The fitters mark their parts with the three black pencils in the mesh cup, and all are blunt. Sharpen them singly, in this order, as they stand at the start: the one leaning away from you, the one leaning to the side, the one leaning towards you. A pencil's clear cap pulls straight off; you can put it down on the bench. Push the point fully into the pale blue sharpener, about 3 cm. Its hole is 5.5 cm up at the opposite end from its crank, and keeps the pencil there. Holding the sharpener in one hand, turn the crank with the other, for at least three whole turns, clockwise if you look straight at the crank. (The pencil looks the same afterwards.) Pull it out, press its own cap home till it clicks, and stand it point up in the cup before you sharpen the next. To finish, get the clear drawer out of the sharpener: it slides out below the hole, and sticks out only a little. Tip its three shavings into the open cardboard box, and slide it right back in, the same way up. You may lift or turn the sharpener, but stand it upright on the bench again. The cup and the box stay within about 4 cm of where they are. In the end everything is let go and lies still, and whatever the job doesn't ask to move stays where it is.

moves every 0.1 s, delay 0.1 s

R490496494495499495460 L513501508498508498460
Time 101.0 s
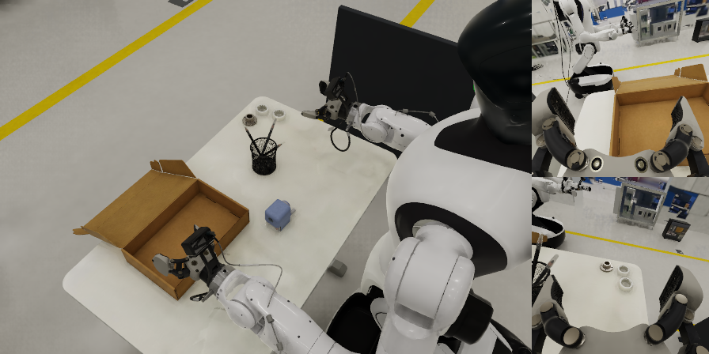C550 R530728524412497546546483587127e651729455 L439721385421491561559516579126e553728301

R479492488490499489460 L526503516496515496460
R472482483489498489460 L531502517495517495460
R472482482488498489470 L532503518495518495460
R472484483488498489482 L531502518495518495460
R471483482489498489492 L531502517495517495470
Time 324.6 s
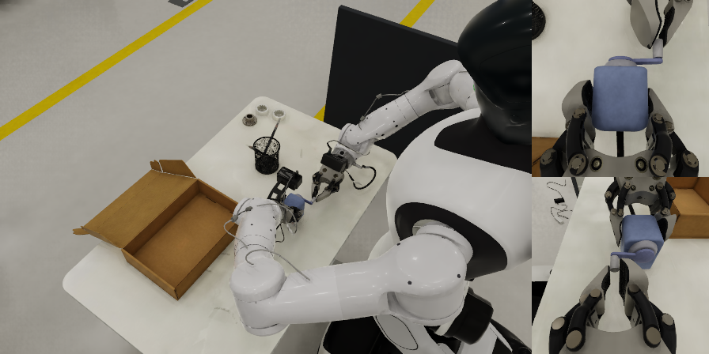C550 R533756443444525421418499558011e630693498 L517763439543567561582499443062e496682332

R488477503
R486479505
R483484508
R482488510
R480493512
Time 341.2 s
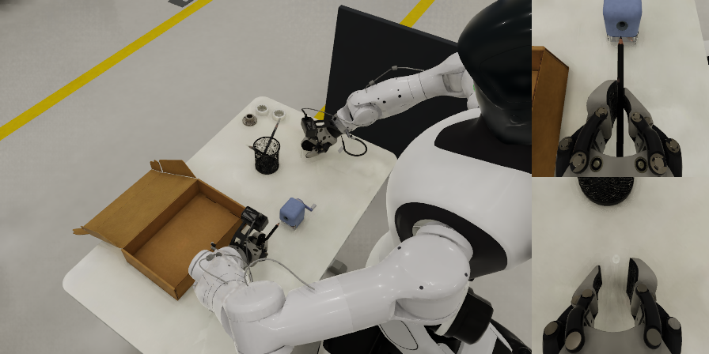C550 R531773503431570485479500598033e639687500 L496763410549556567581499442006e495675317

R492500498
R492500499
R492501499
R495501500500500500467
R498500500500500500467
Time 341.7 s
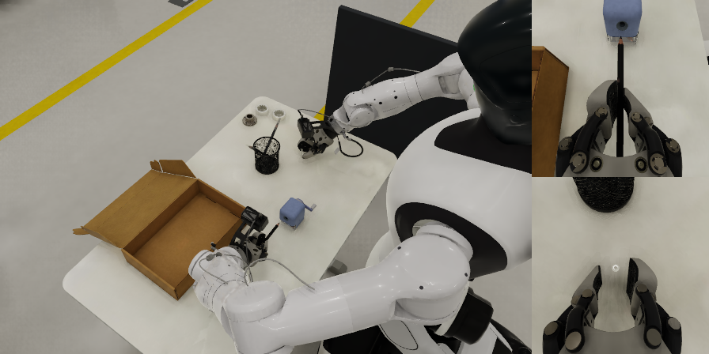C550 R528773502431570485479500598022e637688500 L496763410549556567581499442006e495675317

R499499500500500500479
R499499500500500500491
R499499500500500500491
R499499500500500500491
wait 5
R499485497 L502493509506496500495
R499471495498500501491 L505485519512492500495
R495464483492500504491 L509484519513492499495
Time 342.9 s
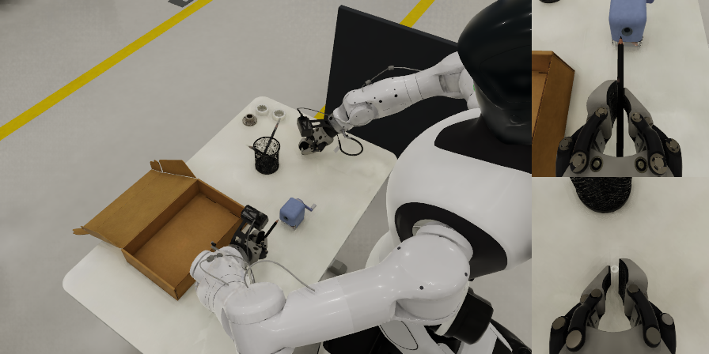C550 R528768503430570485480501598010e638686500 L496760414544550574585504447006e496675315

R495469474488500504491 L509485517512493498495
R496475473488500503491 L507488513509494499495
R495474474488501504491 L507489513509494499495
R495473472487501504491 L506488515510494499495
R496475473488500504491 L507489514510495499495
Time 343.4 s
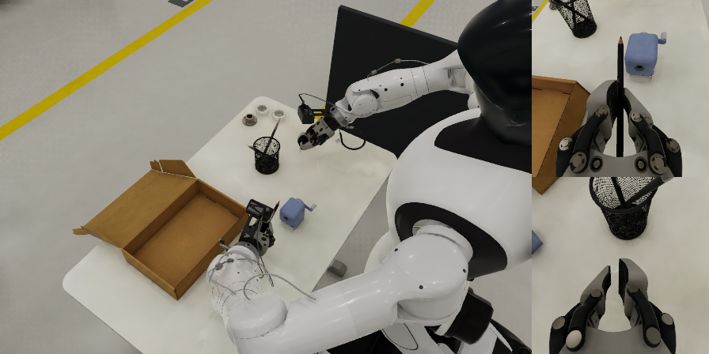C550 R525754492425561473482521596010e642683501 L499753422535534587590512459006e497678312

R497475472488500503491 L506488514510494499495
R497474471487501504491 L507487515510493499495
R496475472488500504491 L507488514509494499495
R497476473488500503491 L507488514510495499495
R497473472487501504491 L507487515511494499495
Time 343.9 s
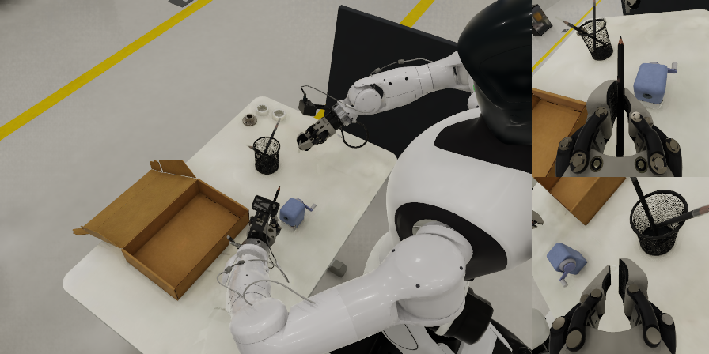C550 R523741480421549462482540590010e645682501 L500747429525517595594519472006e498683312

R497475473488501504491 L508489514509495499495e504515501
R497475473488500504491e505504498 L508489514509495499495
R497473471487500504491e505505498 L506487515511493499495
R497475473488501503491 L507488514510494499495
R497477475489501503491 L506495508505498499495
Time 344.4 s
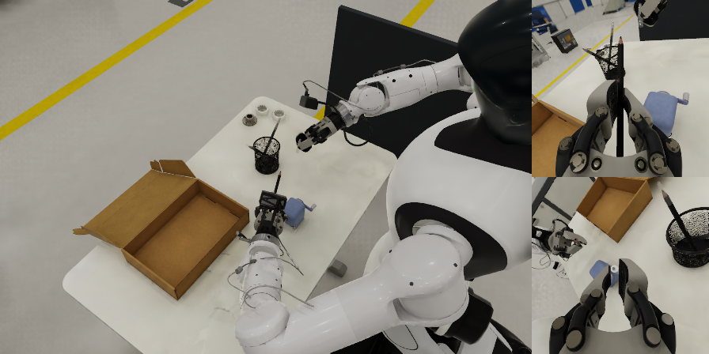C550 R521729469418535455481558579010e647682500 L503740436514500599597522487006e500688314

R498479477490500503491 L503499503
R499482479491500503491
R499485483493500502491
R500491487495500501491
R499497488497500501491
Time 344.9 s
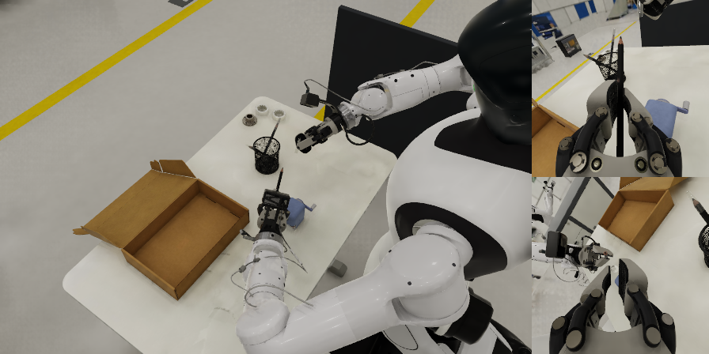C550 R520721462416525452480567571010e647683500 L504740437514498599597521487006e500690315

R499502487
R499502486
R500503487499499500491
R500503488
R500504488498499501491
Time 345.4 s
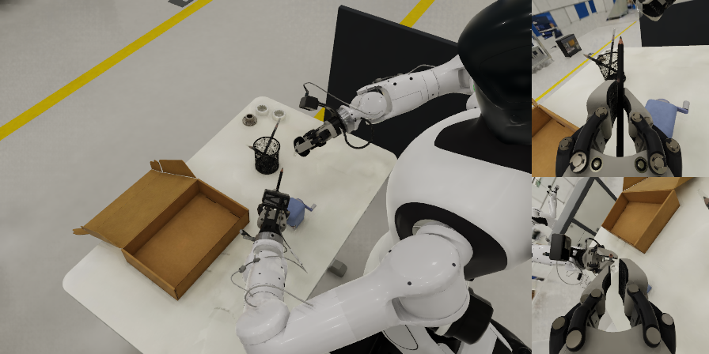C550 R519722458415524453480568570010e646684500 L504740437514498599597521487006e500690315

R500503488
R501503491
R501501495
R501501495
R501501495
R502500496
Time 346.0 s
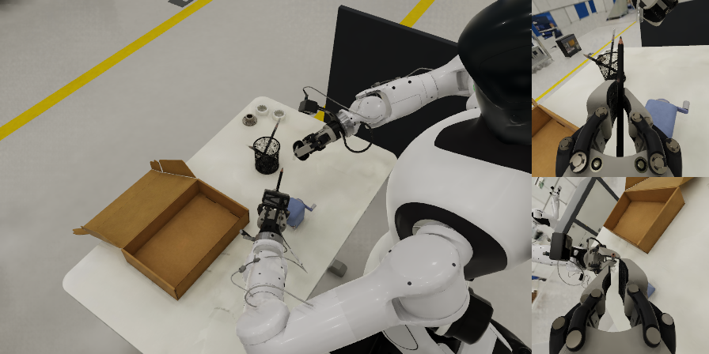C550 R518722456415523452479569569010e645685500 L504740437514498599597521487006e500690315

R502500497
R501500497
R501500497
R501500497
R501500497
R501500497
R501500497
R501500498
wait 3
R493497500
R487495501
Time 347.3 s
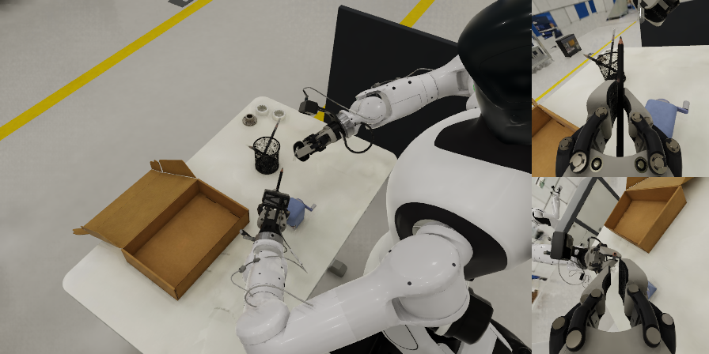C550 R518722455416523451479569569010e644686500 L504740437514498599597521487006e500690315

R487495504
R489496508
R489497507
R489497506
R491497506
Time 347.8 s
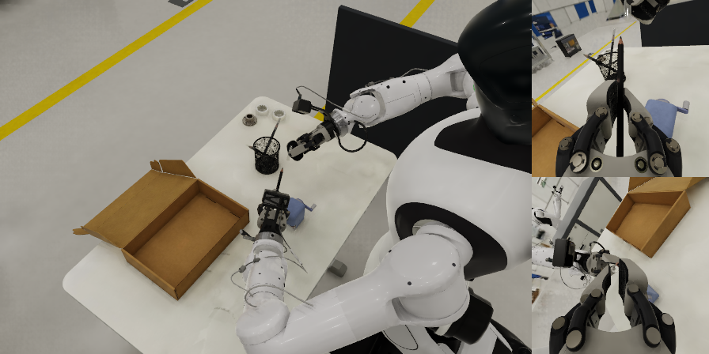C550 R513720454416522450478570568010e640687500 L504740437514498599597521487006e500690315

R493500504
R494502502
R494504501
R496504503
R498503504
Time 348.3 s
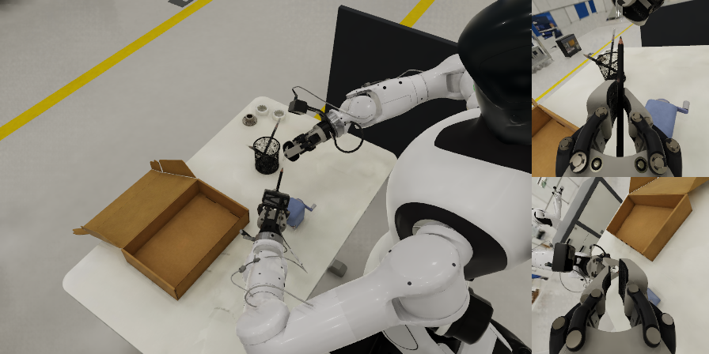C550 R511720453416522450478569568010e638688500 L504740437514498599597521487006e500690315

R499502505
R499502505
R499502505
R499502505
R499502504
R499501502
hold
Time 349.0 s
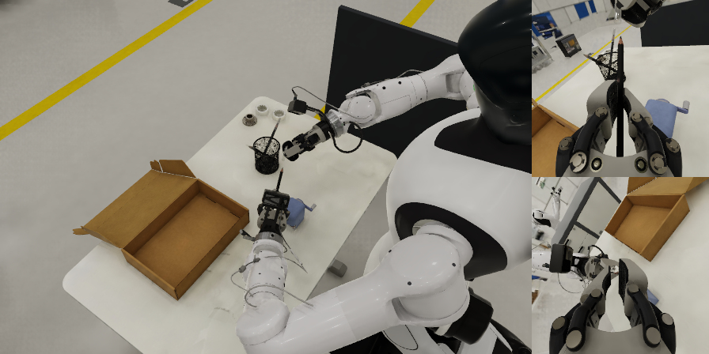C550 R511721454416523451479569569010e638688500 L504740437514498599597521487006e500690315

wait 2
R502502499
R504503498
R503504496
R501503493
R499504489
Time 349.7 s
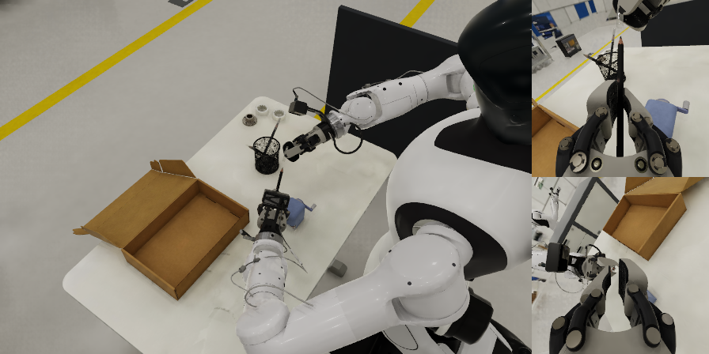C550 R511722454415523452479569569010e638689499 L504740437514498599597521487006e500690315

R499505488
R499508486
R498507488
R499506489
R499504493
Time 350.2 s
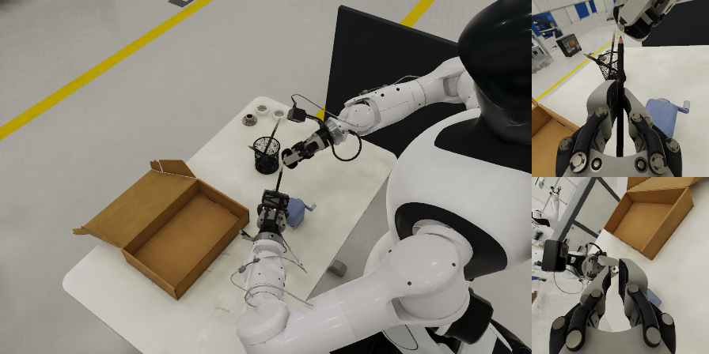C550 R510725449416522451479569569010e636691499 L504740437514498599597521487006e500690315

R499503495
R499505493
R499506492
R498506494
R499504496
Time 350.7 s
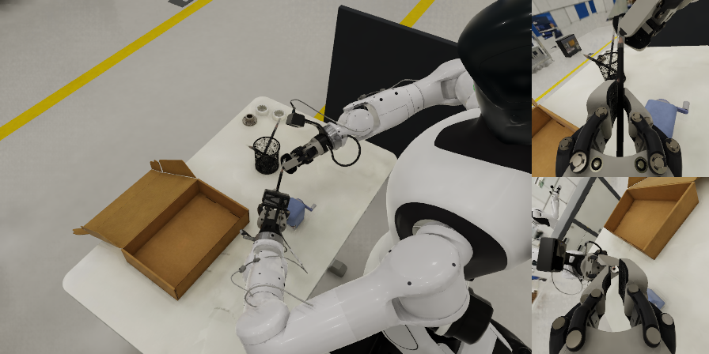C550 R509727447416522451479569569010e635693498 L504740437514498599597521487006e500690315

R500502498
hold
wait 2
L499500499500500500531
L500500500500500500531
L500500500500499500524
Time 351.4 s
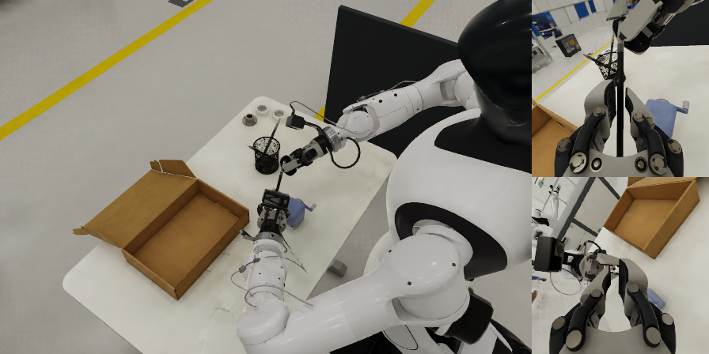C550 R509728447416523451479569569010e634693498 L504740437514498599597521487029e500690315

L499500500500499500507
L500500500
hold
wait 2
L498500484
L496500470
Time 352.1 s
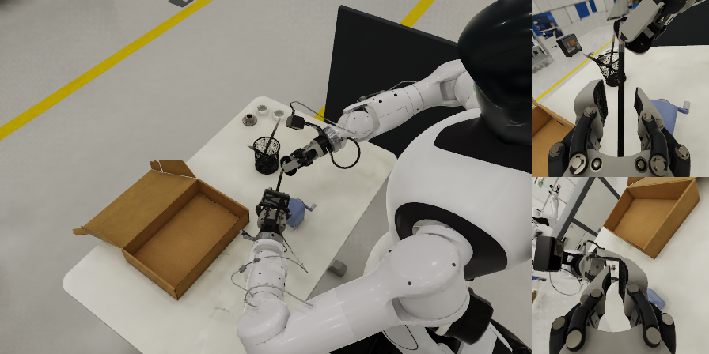C550 R509728447416523451479569569010e634693498 L503740435513498599597521488036e500688312

L496502473
L493493478495503497505
L488485476490505495505
L485485484494502498500
R497493507507502499492 L486482490492503497500
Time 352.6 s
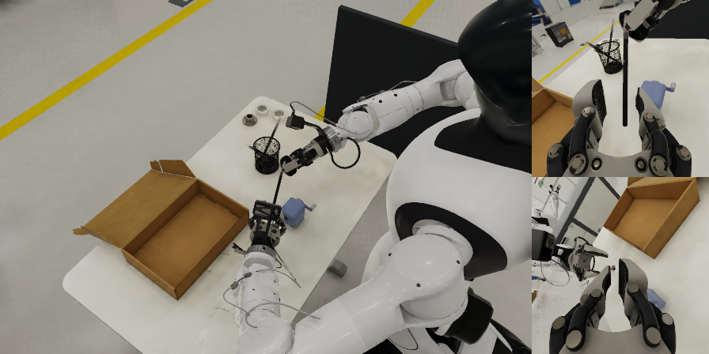C550 R509728447416523451479569569010e634692498 L498737423516507598597516483040e501680302

R494486514514504499492 L485480488487506493500
R492478515517504500491 L475470486486506494500
R493479514518503499492 L476470487486506494500
R493479514518503499491 L484480493492503497500e502491493
R493479515517504500491 L491491499e502500496
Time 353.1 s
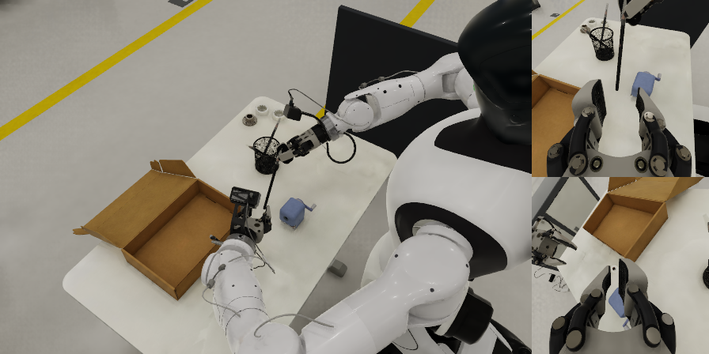C550 R505721455413538467487547587010e633687500 L490726417528526592596499471040e502672296

R493480515517504500492
R493481514518503499492
R493481513518503499492
R493481513517504499491
R498485516517504499492
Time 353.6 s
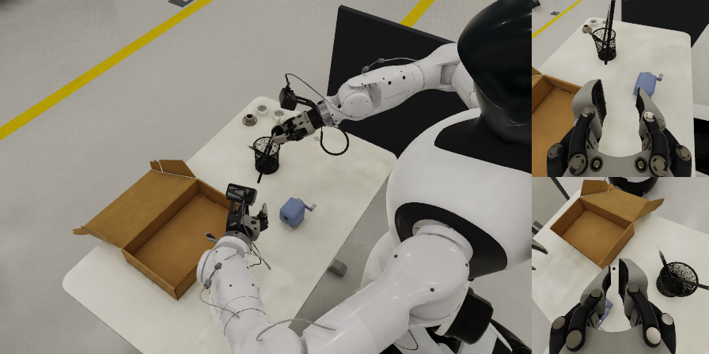C550 R502713464412547488496517598010e630681502 L491727417528526592596499471040e502672296

R503488519518503499492
R512495525517503499491
R516500526514503499492e516495501
R515503520510503498492e514499500
R513503515507502499492
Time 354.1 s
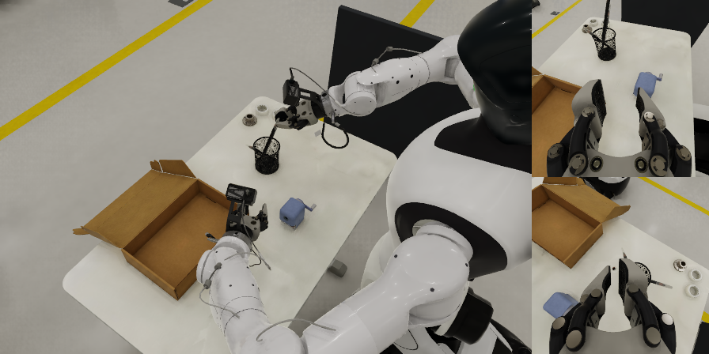C550 R506711475413549506502490600010e632677503 L491727417528526592596499471040e502672296

R512502513507502500491
R512504512506502499492
R510504508504501499492
R508502507503500500492
R506502505503500500492
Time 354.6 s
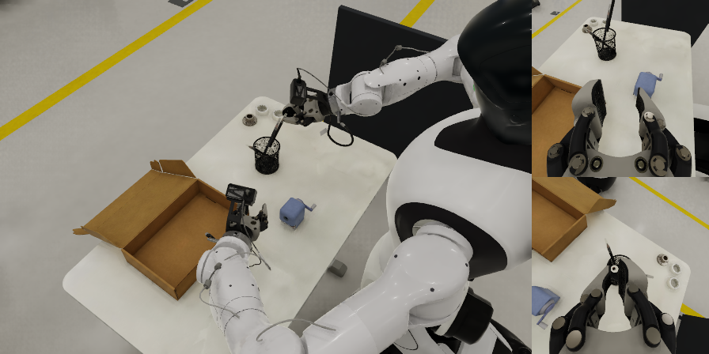C550 R511711481413548513504481598010e636676503 L491727417528526592596499471040e502672296

R505502504
R506503504502501499492
R506502505503501499492
R505502504
R503501502
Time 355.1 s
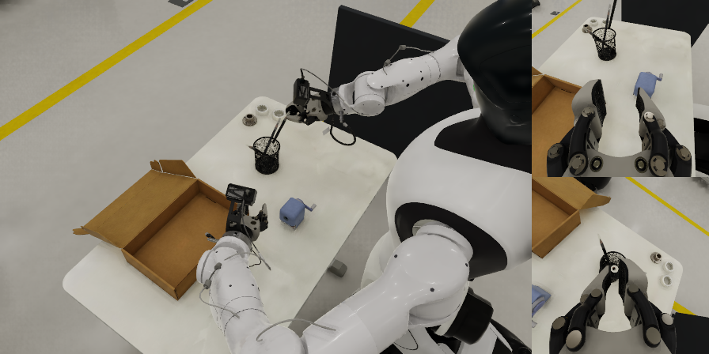C550 R513712484414548516505477597010e639675503 L491727417528526592596499471040e502672296

hold
hold
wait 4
R498514503
R495529507501500500492
R496532510
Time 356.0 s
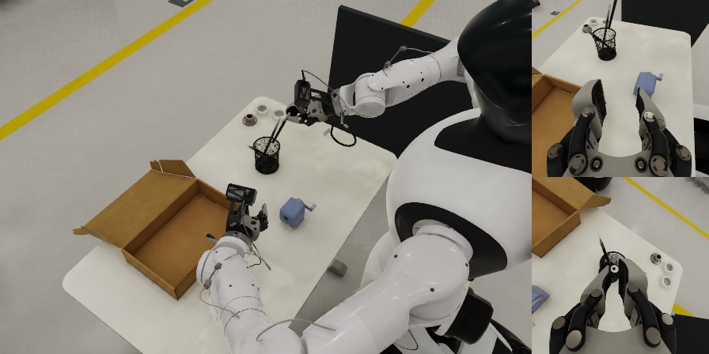C550 R512717484413547515504476597010e639676503 L491727417528526592596499471040e502672296

R495531511
R492529511
R494531511
R496520509
R497516508
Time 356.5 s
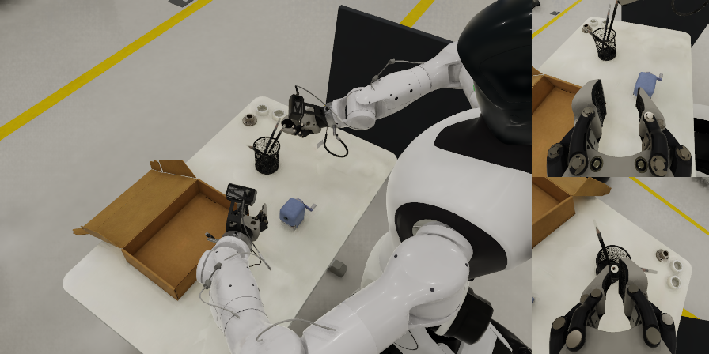C550 R510729487414548516504476597010e635681502 L491727417528526592596499471040e502672296

R496515508
R497516508
R498513508
R499508506
R499507506
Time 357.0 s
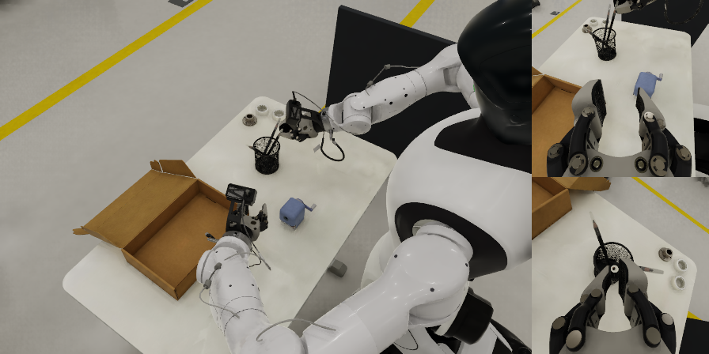C550 R508734488414548516504476597010e634683502 L491727417528526592596499471040e502672296

R498508506
R498510507
R498510506
R499509506
R499506505500501499522
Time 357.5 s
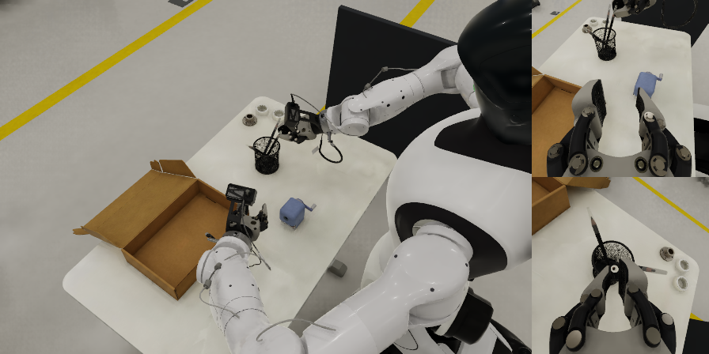C550 R507738489414548516504477597011e633684501 L491727417528526592596499471040e502672296

R500503505500501499522
R500502504500501499518e501505498
R500502505e501505498
R500501505
R500501505
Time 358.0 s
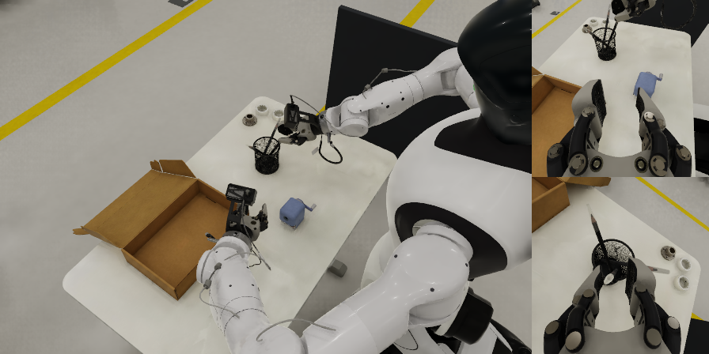C550 R507738489414549515504477597030e633685501 L491727417528526592596499471040e502672296

R500502505
R500502505
R500501505
R500501505
R500501505
R500501505
R500501505
R500501504
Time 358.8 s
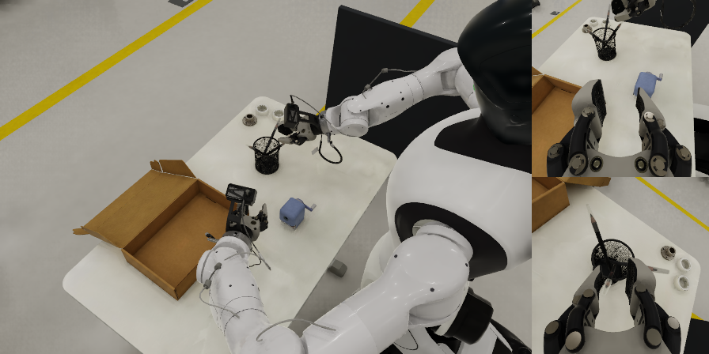C550 R507738489414549516505477597030e633685501 L490727417528526592596499471040e502672296

R500501502
hold
hold
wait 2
R509494498500500500510 L505514502499503501536
R519489496500500500510 L510528504498507502536
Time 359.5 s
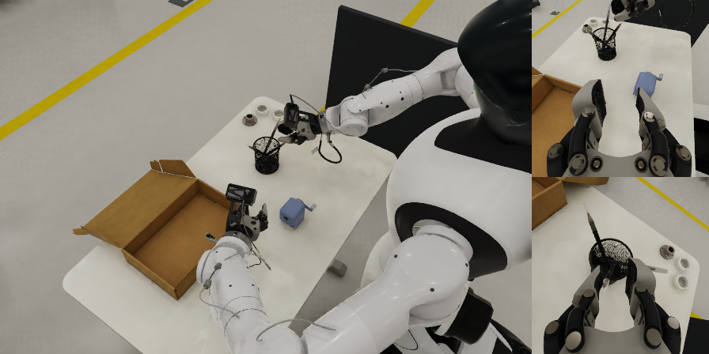C550 R509738491415549517506476597033e635685501 L491728417529527592595500470052e502673297

R523485492500499501507 L513535505497508501524
R519489485500495500540 L512536505496507501507
R515493481499492498540 L512536504496507501500
R512494480498491498537 L513535504497507501500
R508498479498490497518 L512535504497507501500
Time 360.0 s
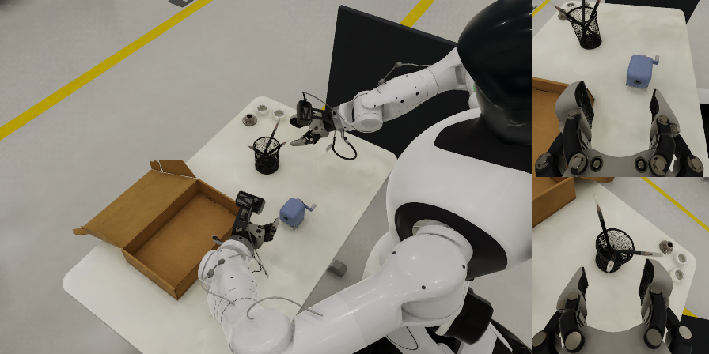C550 R518734486415551510497477597080e642681502 L497746419540533585590500457076e499679307

R504501477499488497508 L513536505496508501500
R502502476498488497500 L512535505496508502500e500520522
R502504478498488496500 L512535505497507502500e502521521
R502505479499488496500 L511535505498507501500
R502505482499489496500 L512535505497507501500
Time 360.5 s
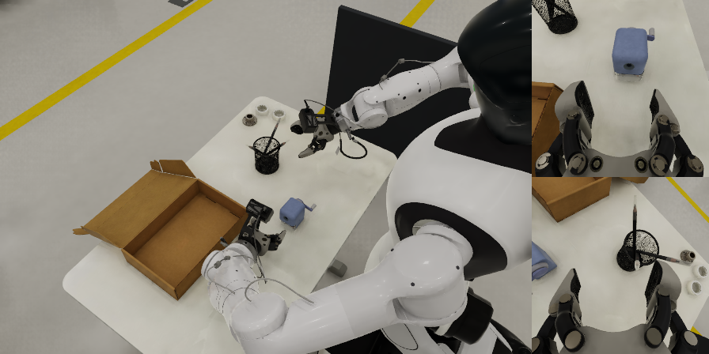C550 R519735475418556490475480595088e642679502 L503763422551539577583501445076e498686317

R502508479498487496500 L507521503497504501500
R502511475498484495500 L503507501
R503514473498483494500
R502515473498483495500
R502519474498483495500e484512498
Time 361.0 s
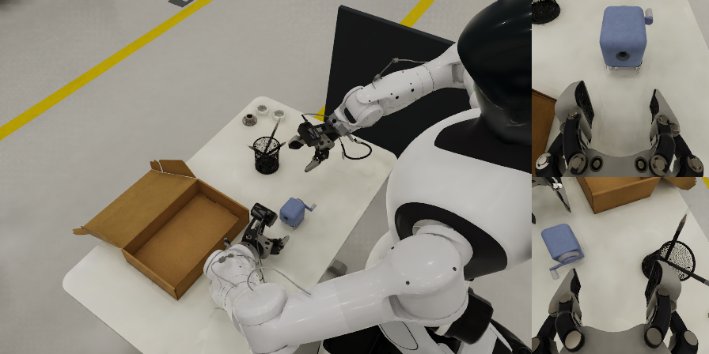C550 R521741462430563466447487584088e637681502 L505768423553541574581500442076e499690323

R502521474498483494500e481514497
R502519476498485495500
R501516480499488496500
R502515484499490497500
R501509491499494498500
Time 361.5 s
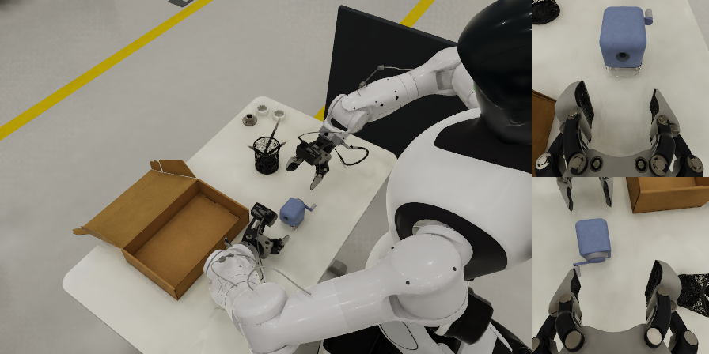C550 R523750450447567448427494568088e629685501 L505768423553541574581500442076e499690323

R500506493499496498500
R500506491499495498500
R501507491499494498500
R501506494499496499500
R500505494500497499500 Le498496503
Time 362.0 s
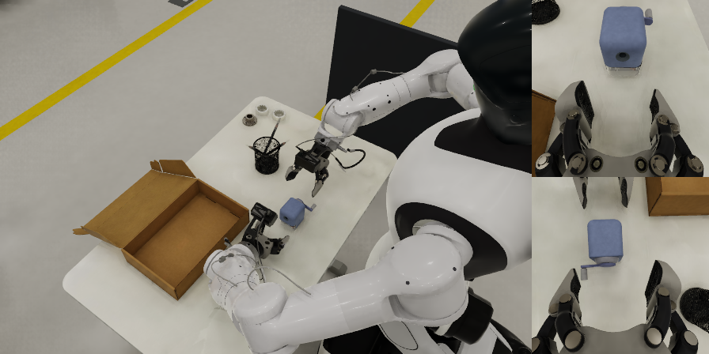C550 R523753447453567443421497562088e625687500 L505768423553541574581500442076e498689323

R501505493500496499500 Le498495504
R502506493500496499500
R501505495499496499500
R501503496
hold
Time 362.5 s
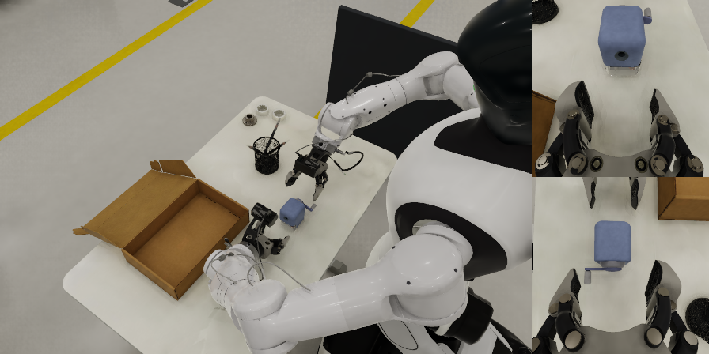C550 R523755444458568440418499557088e622689499 L505768423553541574581500442076e498689324

hold
hold
R496508492500502500492 L507504509501500499494
R493514486500503500492 L513508516501501499494
R497513486499501499495 L513508512
R497512491 L508506510
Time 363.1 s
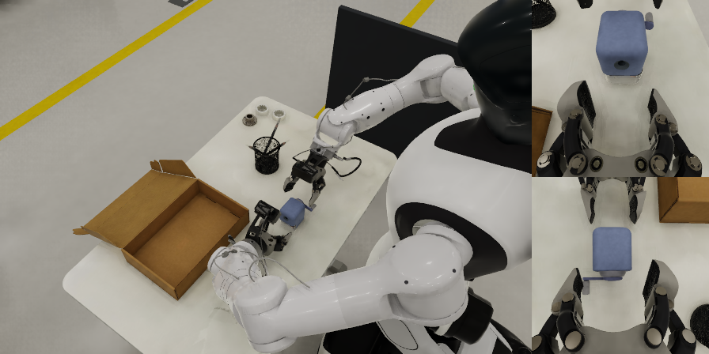C550 R521759440456568441419499559081e619691498 L509771427554540574581500441071e499691328

R495511492 L506505510
R496511490 L509503510
R498507495 L505502505
R498506496 L504502504
R498506496 L505501505
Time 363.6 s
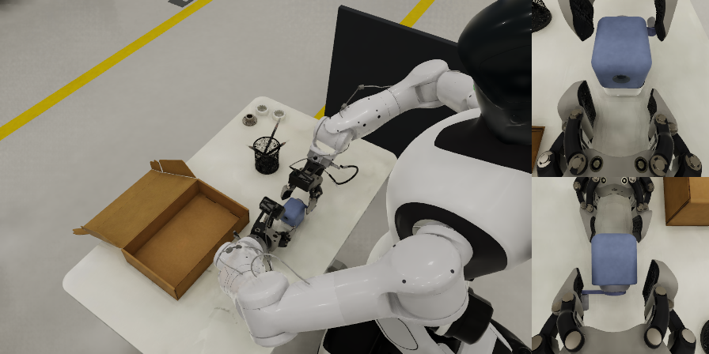C550 R519763438456568441419499559081e616693496 L511772431554540574581500441071e499692330

R498506494 L505501505
R498506496 L504501505
R497506495 L505501505
R498506495 L505501505
R499504497500501499460 L503501502499500500460
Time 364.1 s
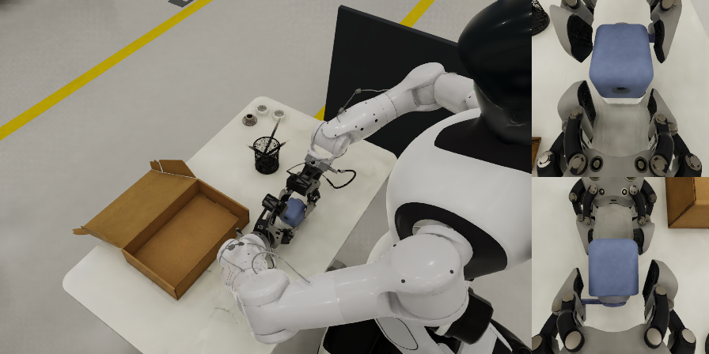C550 R517765435456568441419499559081e614695495 L513772433554540574581500441071e499693332

R500502499500501499460 L502501501499500500460
R501501500500500500460 L501500500500501500460
R501500500500500500460 L501500500500501500460
R501501499500500500460 L501500500500500500460
R501501499500500500460 L502500500500500500460
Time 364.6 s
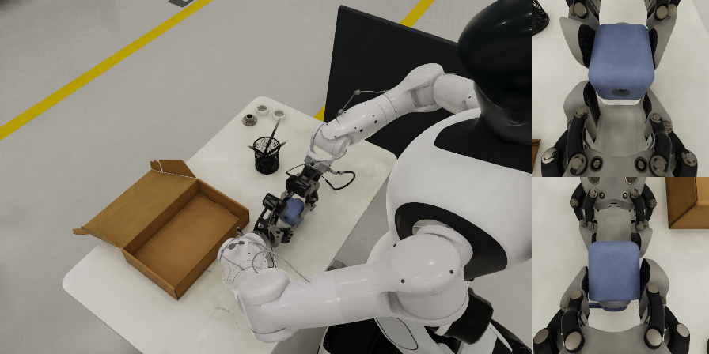C550 R517765435456568441419499559062e614695495 L513772434554541574581500441058e499693332

hold
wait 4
L495500491
L489500482
R502501501 L483501476
R502503506 L478503474
